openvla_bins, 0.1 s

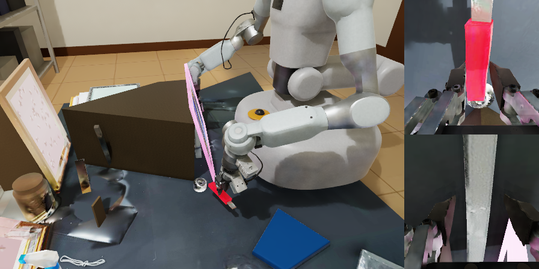R -40 -85 1618, 3 92 39, 99 -6 8, 52. L 75 219 1036, -14 69 71, -85 29 -44, 25. Camera 818, 0 -84 -54

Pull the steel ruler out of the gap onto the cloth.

128 129 128 128 128 128 144 128 128 128 128 128 128 0
